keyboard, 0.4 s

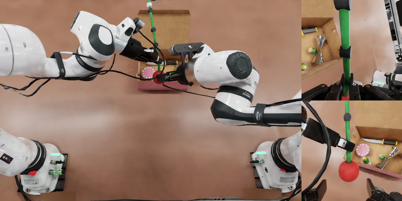R 55 735 396, -45 81 37, 88 33 33, 78. L 22 751 475, 76 65 -1, 62 -73 -28, 12. Camera 1020, -1 93 37, 100 1 0

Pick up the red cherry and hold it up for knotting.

R> a15 f29 w12 j1 L> x11
